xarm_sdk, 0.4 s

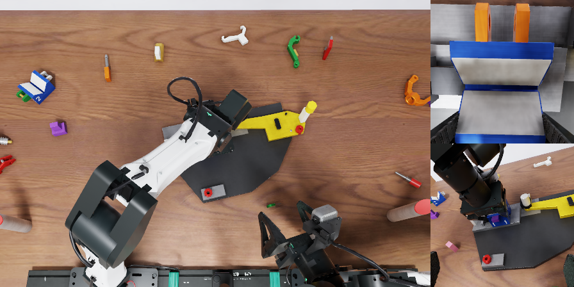R 138 -108 207, 86 41 -28, 28 -87 -40, 94. L 327 41 60, 24 7 -97, 25 -97 -1, 56. Camera 41 24 908, 32 0 -95, 0 -100 0
right.set_servo_cartesian([138.3, -108.2, 206.9, -125.2, -60.5, -32.8])
right.set_gripper_position(841)
left.set_servo_cartesian([327.4, 41.3, 59.6, -179.5, -14.3, 14.1])
left.set_gripper_position(500)

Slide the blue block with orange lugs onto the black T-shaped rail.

right.set_servo_cartesian([138.3, -108.4, 207.0, -125.4, -60.5, -32.7])
right.set_gripper_position(849)
left.set_servo_cartesian([324.0, 71.2, 54.8, -176.5, -15.1, 14.4])
left.set_gripper_position(139)
